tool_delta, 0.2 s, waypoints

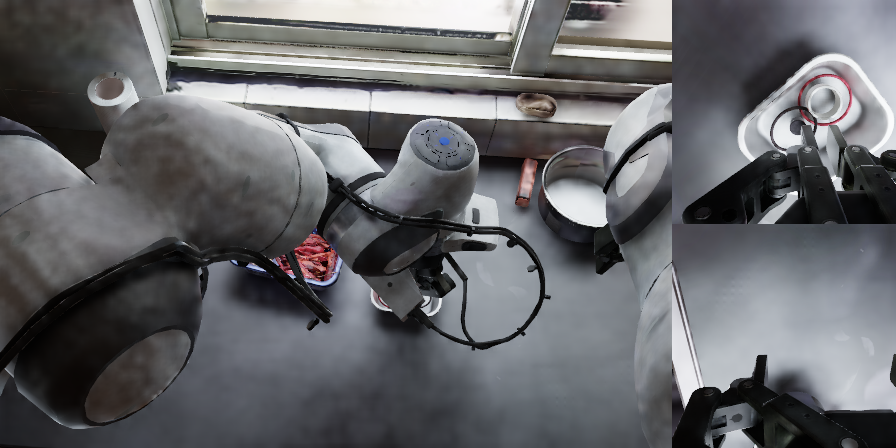R 352 766 356, -14 99 2, -98 -14 16, 88. L 105 934 426, 0 100 0, -63 -1 78, 15. Camera 966, 0 87 49, 100 0 0

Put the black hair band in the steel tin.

R500500500500500500501 L502500479500500500499
